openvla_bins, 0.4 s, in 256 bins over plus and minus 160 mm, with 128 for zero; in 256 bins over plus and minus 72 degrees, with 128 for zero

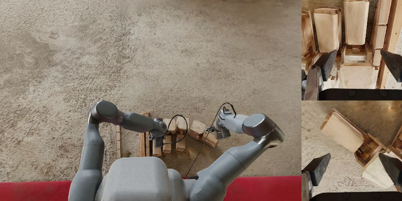R 458 241 1268, 0 43 90, -99 10 -5, 86. L 46 290 1243, 1 42 91, -100 4 -1, 77. Camera 1453, 0 -43 -90

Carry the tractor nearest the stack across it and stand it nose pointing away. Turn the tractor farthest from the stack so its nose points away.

129 128 128 128 103 75 213 127 128 128 128 127 128 193
